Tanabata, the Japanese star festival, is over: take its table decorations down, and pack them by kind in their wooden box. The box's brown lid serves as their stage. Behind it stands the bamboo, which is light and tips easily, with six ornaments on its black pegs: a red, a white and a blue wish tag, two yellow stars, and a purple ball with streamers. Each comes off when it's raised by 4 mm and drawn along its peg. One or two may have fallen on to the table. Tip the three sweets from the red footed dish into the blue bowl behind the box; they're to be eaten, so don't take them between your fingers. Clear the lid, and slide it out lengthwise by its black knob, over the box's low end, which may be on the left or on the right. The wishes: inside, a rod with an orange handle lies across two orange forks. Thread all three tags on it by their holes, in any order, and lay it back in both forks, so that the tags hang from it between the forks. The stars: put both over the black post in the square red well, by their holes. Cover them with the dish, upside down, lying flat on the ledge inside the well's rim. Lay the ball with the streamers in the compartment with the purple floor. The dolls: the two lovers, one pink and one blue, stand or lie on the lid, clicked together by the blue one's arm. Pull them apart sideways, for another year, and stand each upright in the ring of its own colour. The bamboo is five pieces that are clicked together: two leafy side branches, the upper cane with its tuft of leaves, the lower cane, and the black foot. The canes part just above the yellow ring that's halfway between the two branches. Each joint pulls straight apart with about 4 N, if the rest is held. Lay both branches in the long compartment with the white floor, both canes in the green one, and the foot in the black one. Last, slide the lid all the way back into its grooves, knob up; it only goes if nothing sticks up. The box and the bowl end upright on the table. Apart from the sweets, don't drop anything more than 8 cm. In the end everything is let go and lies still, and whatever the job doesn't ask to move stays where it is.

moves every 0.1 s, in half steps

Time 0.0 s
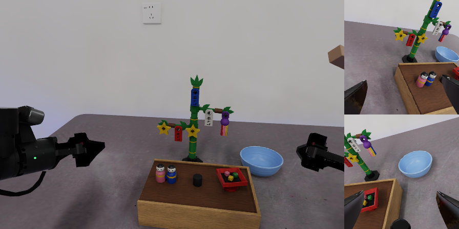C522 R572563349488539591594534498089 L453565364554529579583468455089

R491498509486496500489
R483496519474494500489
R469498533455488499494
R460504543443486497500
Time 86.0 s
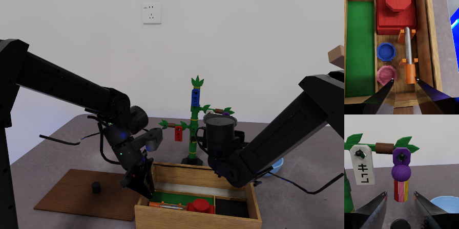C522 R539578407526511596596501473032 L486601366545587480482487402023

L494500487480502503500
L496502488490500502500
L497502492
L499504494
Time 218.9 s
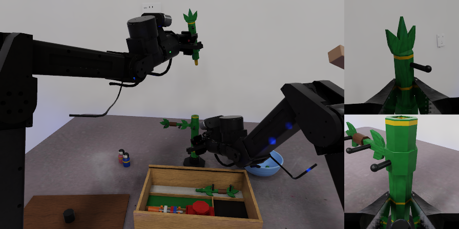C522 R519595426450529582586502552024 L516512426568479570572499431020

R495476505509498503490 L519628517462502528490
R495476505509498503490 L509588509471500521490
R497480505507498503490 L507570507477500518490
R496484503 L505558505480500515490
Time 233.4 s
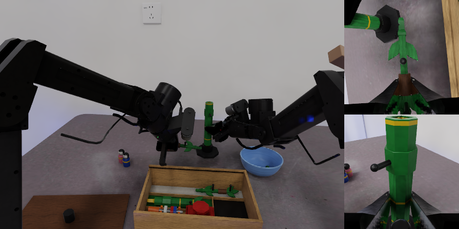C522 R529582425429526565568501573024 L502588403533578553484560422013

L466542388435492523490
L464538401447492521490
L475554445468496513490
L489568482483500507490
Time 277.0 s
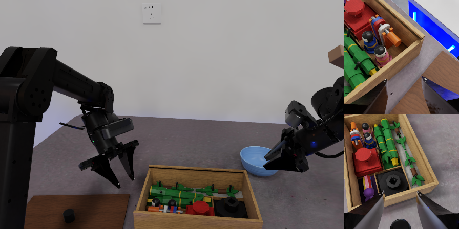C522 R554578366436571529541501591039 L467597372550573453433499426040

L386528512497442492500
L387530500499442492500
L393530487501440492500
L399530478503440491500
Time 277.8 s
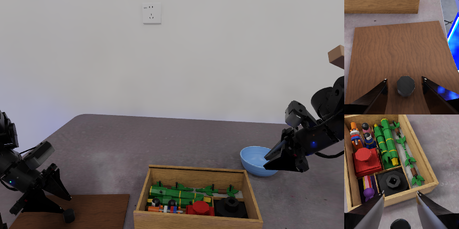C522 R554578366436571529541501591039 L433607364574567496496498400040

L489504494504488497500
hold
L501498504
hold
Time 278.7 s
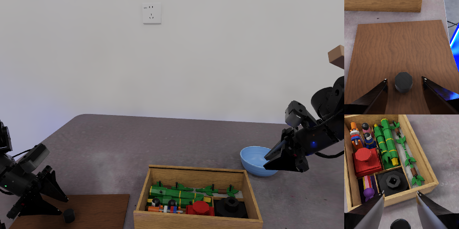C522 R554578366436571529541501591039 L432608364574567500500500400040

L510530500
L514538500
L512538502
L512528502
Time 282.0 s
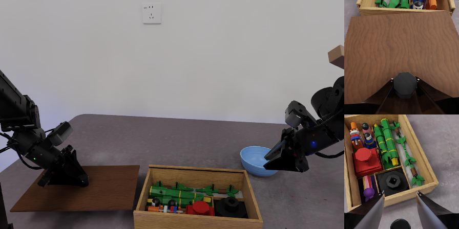C522 R554578366436571529541501591039 L442599378574567498500497400024

hold
hold
L508500499
L514500498
L516502497
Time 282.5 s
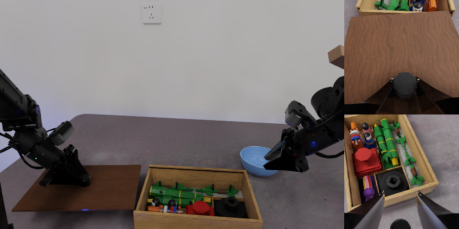C522 R554578366436571529541501591039 L444599377575567498500498400024

L514506496
L514508496
L510506498
L504508499
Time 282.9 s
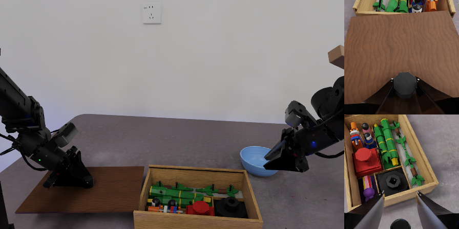C522 R554578366436571529541501591039 L445600377574567498500497400024

L502512500
L500510500
L500506500
L500506500
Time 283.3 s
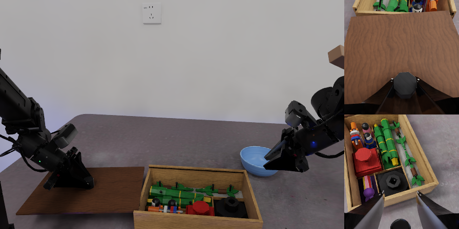C522 R554578366436571529541501591039 L446600377575566499500498400024

L500506500
L500506500
L500506500
L498506500
L498504500
L498504500
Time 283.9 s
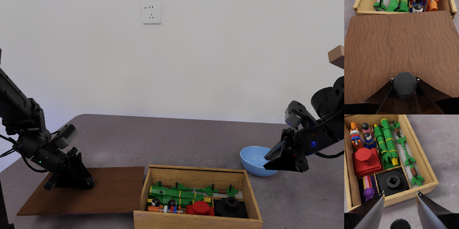C522 R554578366436571529541501591039 L446601377575566499500498400024

L498504498
hold
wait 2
L499504494
L500504490496500503490
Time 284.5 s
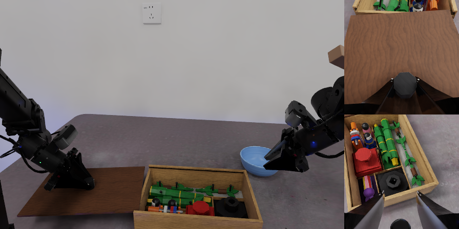C522 R554578366436571529541501591039 L446601376575566499500498400024

L498504490
L498502490
L498502490499502504490
L501502492501504504490
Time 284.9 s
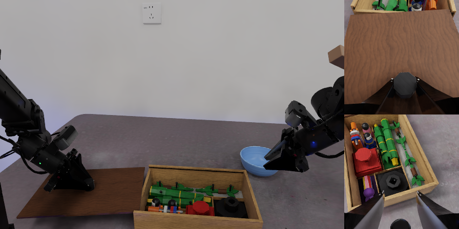C522 R554578366436571529541501591039 L446601376575566499501497400024

L505500495501506504490
L510498496502508502490
L506498497500506502490
hold
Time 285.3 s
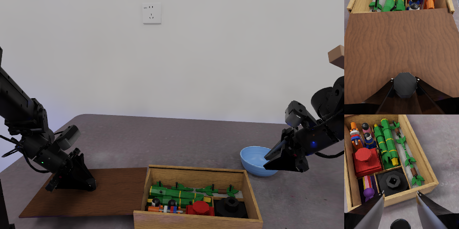C522 R554578366436571529541501591039 L447601376574567497498498400024

hold
hold
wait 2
L506496499501502504490
L512494500501504506490
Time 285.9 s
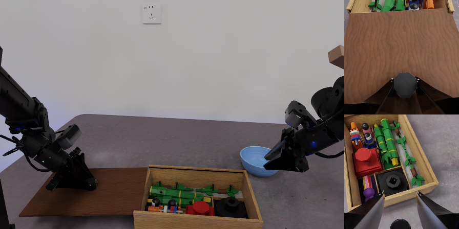C522 R554578366436571529541501591039 L448600376573568497497499400024

L510496498501504506490
L506498497
L506498497
L506498497502502500490
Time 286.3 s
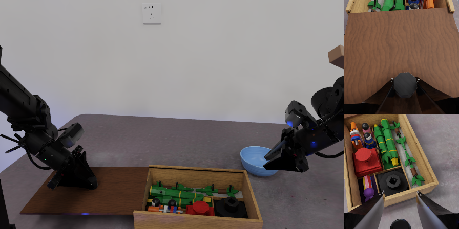C522 R554578366436571529541501591039 L448600376571570496496499400024

L506498497
L506496497504502499490
L506496497
L503496495
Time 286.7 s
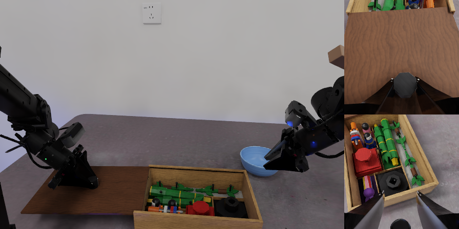C522 R554578366436571529541501591039 L449600376571570497495501400024

L504496497504500497490
L510498498502502498490
L514498502498504498490
L515498504497506496490
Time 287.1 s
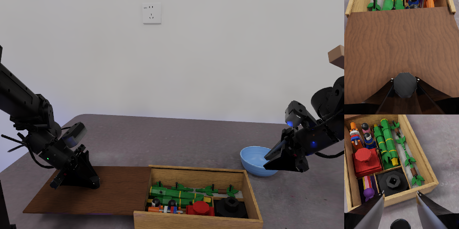C522 R554578366436571529541501591039 L450600376571571496494501400024

L506498501
hold
L502496498
L502496498
L502496498
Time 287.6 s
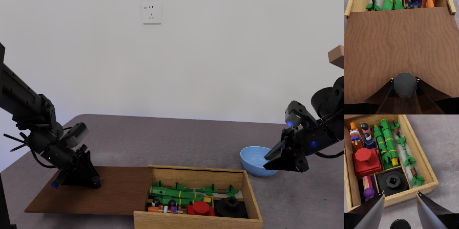C522 R554578366436571529541501591039 L450600376571570495493500400024

L502496498
L502496498
L502498498
hold
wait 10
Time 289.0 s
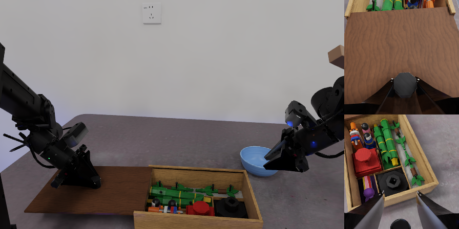C522 R554578366436571529541501591039 L450600376571570495493500400024

hold
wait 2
L514498502500502500490
L527498504500504502490
L535498506500506502490
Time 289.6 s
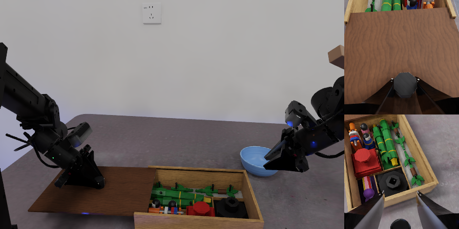C522 R554578366436571529541501591039 L454600376571570492490499400024

L534500509500506502490
L540500508
L547502505
L557500501
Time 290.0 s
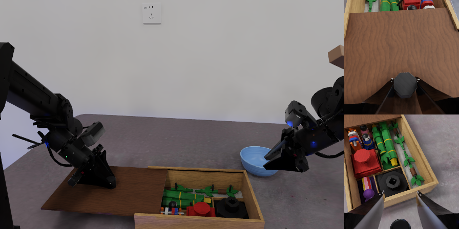C522 R554578366436571529541501591039 L460600376571570489487498401024

L563500502
L575500502
L584500503
L588498504
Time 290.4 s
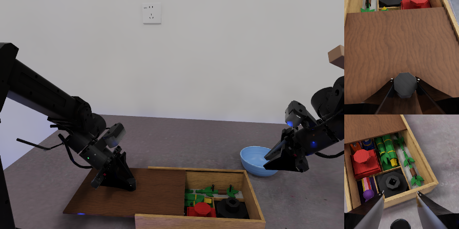C522 R554578366436571529541501591039 L476600373570570488486497401025

L588498506504496501490
L588498506506496501490
L590498508506496499490
L593498509506494499490
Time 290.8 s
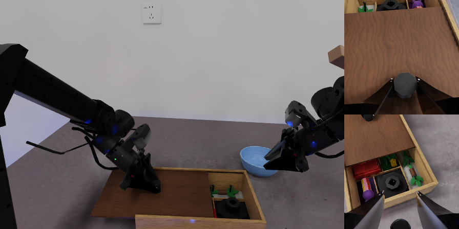C522 R554578366436571529541501591039 L492600371570570487485497401025

L593498509506494499490
L591498510508494499490
L589498510508494499490
L571496513508494497490
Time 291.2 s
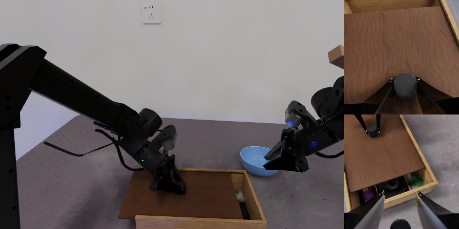C522 R554578366436571529541501591039 L506600369569571487485497401025

L555496513506494497490
L545496513506494497490
L543498513508494497490
L529496516508494497490
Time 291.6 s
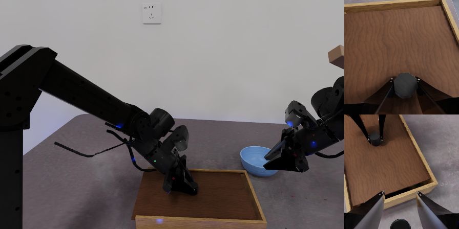C522 R554578366436571529541501591039 L514600368569571487485497401025

L519496517508494497490
L513496516506494497490
L513496516506494497490
L513496516506494497490
L513496516506494497490
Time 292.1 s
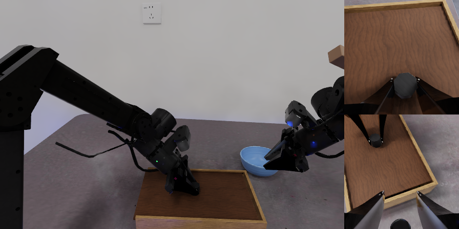C522 R554578366436571529541501591039 L515600368570571488486497401025

L508498515506496499490
L505498515506496499490
L502498514506498499490
L502498514506498499490
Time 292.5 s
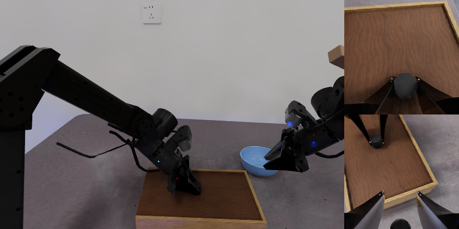C522 R554578366436571529541501591039 L516600368570570488486497401025

L502498514506498499490
L502498512506498499490
L500498512506498499490
L500498512
L502498510
L501498508
L502498514506498501490
L501498518506498501490
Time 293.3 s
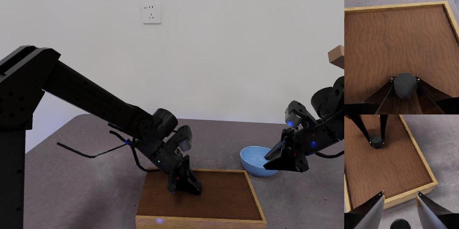C522 R554578366436571529541501591039 L516600369570570488486497401025

L502498526508498501490
L502496528510498500490
L501496534510498500490
L502496540512498500490
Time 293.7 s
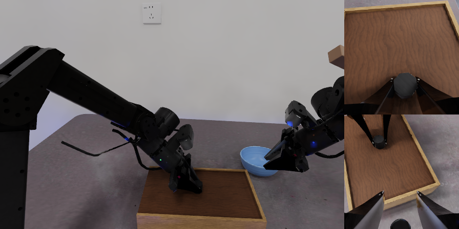C522 R554578366436571529541501591039 L517600370570571488485498401025

L500496540512498500490
L500496538510498500490
L500498536510498500490
L499498535510498500490
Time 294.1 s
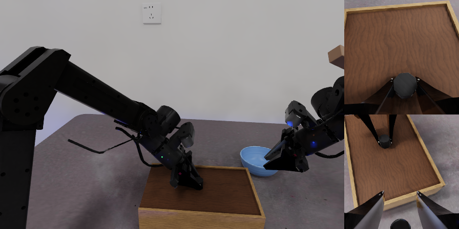C522 R554578366436571529541501591039 L518600373570571488484499401024

L499498535510500500490
L499496535508500501490
L499496533508498499490
L499496529508498499490
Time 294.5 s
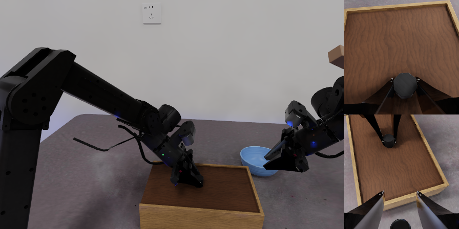C522 R554578366436571529541501591039 L518600376570571488483500401024

L498496525508498499490
L497498521508498501490
L496498515506500501490
L497498509504500499490
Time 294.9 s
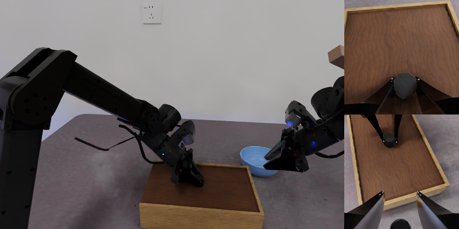C522 R554578366436571529541501591039 L518600376570571487483499402024

L498500502502502500490
L498500498500502500490
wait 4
L498500498500502500540
L498500498500502500540
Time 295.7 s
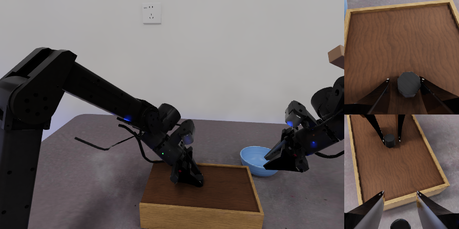C522 R554578366436571529541501591039 L518599378570571490483502401044

L499502492496502501534
L501504484494504501515
L502502486494502501500
L500500490
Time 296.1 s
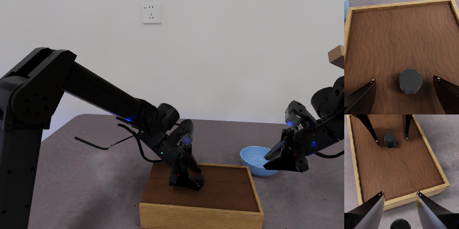C522 R554578366436571529541501591039 L517600378569571489483501401068

L501500492
L499500496
L497482496
L493464497
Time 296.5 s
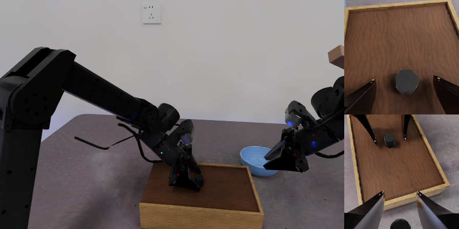C522 R554578366436571529541501591039 L517598377569571487482500402068

L484444503
L474436504
L466444503
L464450504
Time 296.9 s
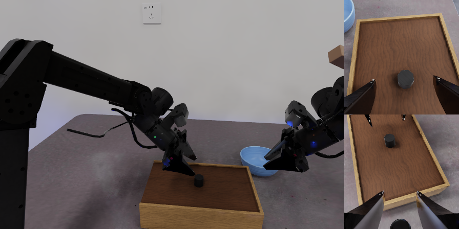C522 R554578366436571529541501591039 L514588378570571488483500401068

L470462503
L476468502
L486480500
L494490501
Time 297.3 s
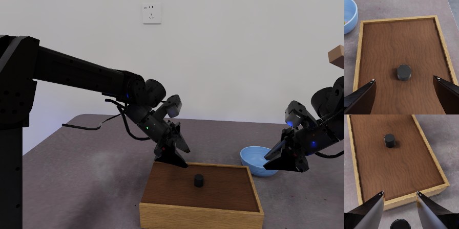C522 R554578366436571529541501591039 L509583378569571487483499401068

L498496500
L498494500
L500496500
L500496500
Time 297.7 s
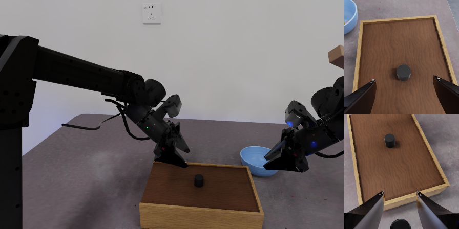C522 R554578366436571529541501591039 L509583378569571487483499401068

hold
hold
hold
hold
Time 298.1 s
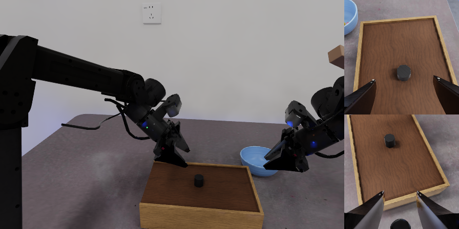C522 R554578366436571529541501591039 L509582378570571488483500401068

hold
hold
hold
hold
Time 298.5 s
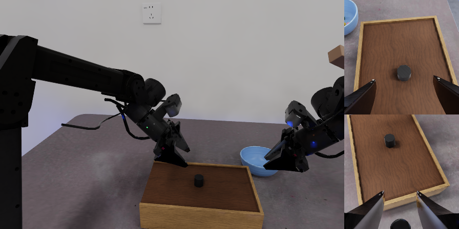C522 R554578366436571529541501591039 L509582378570571488483500401068

done
